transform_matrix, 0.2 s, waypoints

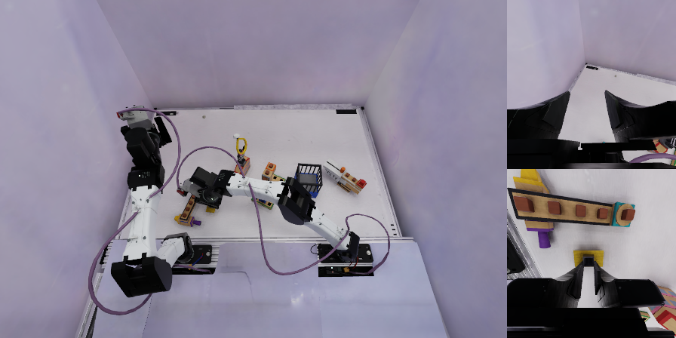R 198 219 35, 7 47 -88, 99 -15 -1, 21. L 350 394 336, 93 34 -11, 35 -94 0, 70. Camera -178 27 953, 51 1 -86, 0 -100 -2
right matrix: 0.137 0.988 0.065 0.198 0.868 -0.152 0.473 0.219 0.477 -0.008 -0.879 0.035; gripper: 0.021
left matrix: 0.101 0.346 0.933 0.350 0.038 -0.938 0.344 0.394 0.994 0.001 -0.108 0.336; gripper: 0.070

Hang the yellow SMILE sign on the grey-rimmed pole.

right matrix: 0.142 0.988 0.065 0.199 0.856 -0.155 0.493 0.218 0.497 -0.014 -0.868 0.084; gripper: 0.000
left gripper: 0.071
